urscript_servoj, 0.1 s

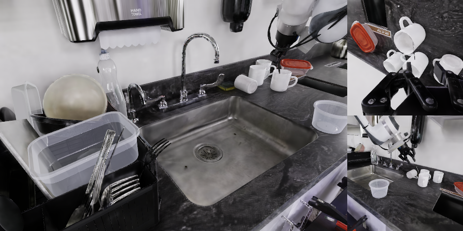R joints -22 0 10 -132 -56 150 26, 582 -175 324, 36 -50 -79, 0 84 -54, 48. Camera 110 654 556, 73 -46 -51, -55 -84 -3
servoj([-0.3917, -0.0026, 0.1766, -2.3058, -0.9860, 2.6230, 0.4545])
rq_move(117)

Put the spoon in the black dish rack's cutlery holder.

servoj([-0.3872, 0.0143, 0.1832, -2.2812, -0.9998, 2.5750, 0.4672])
